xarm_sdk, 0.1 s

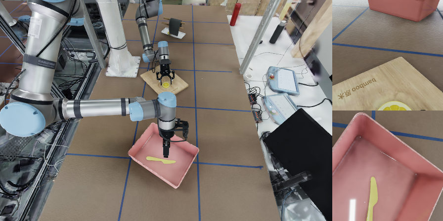R 412 -806 169, 1 -34 -94, 2 -94 34, 87. L 370 -214 29, 13 -78 -61, -99 -16 0, 74. Camera 434 -1137 996, -4 57 -82, 100 7 0
right.set_servo_cartesian([411.9, -805.8, 168.9, 160.0, -0.2, 1.3])
right.set_gripper_position(845)
left.set_servo_cartesian([370.1, -214.1, 29.0, 179.8, -52.2, -80.3])
left.set_gripper_position(716)

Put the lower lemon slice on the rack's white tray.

right.set_servo_cartesian([411.8, -805.8, 169.0, 160.0, -0.2, 1.3])
right.set_gripper_position(850)
left.set_servo_cartesian([369.5, -213.7, 29.5, 179.7, -52.2, -80.3])
left.set_gripper_position(683)
